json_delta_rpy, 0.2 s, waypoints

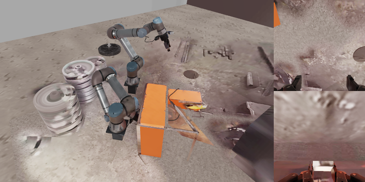R 254 -164 37, 84 -1 -55, 0 100 -1, 38. L 372 375 565, 48 -1 -88, 2 100 0, 87. Camera 323 -1161 1316, -14 74 -65, 98 18 0

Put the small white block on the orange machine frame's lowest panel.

{"right": {"position": {"x": 1.0, "y": -1.3, "z": -5.3}, "rotation": {"roll": 0.2, "pitch": 0.2, "yaw": 0.0}, "grip": 0.00}}
